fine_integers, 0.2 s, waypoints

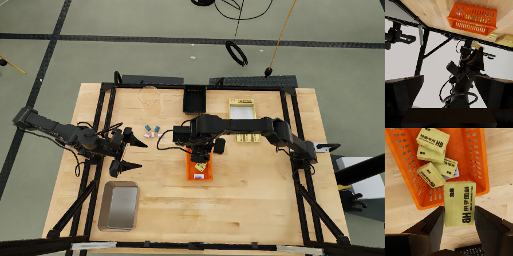R 13 2 126, 12 7 -99, 17 98 9, 27. L -57 211 200, -15 -97 -21, 96 -10 -25, 80. Camera -295 25 1009, 40 0 -92, 2 -100 0
1316,206,12562,2738,30180,1176,2709,-5695,21110,20049,13487,15001,-13728,7980

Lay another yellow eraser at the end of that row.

1329,211,12740,2835,30168,1212,0,-5719,21107,20059,13492,14988,-13737,7980
